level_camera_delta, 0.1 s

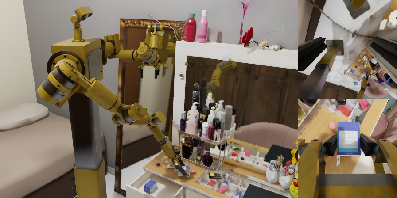R 210 940 1335, 56 83 -7, -12 0 -99, 46. L 1 547 1937, -1 100 1, 100 1 -10, 91. Camera 1104, 0 34 94, 100 0 0

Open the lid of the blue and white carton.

R499491500500499500496 L500500500
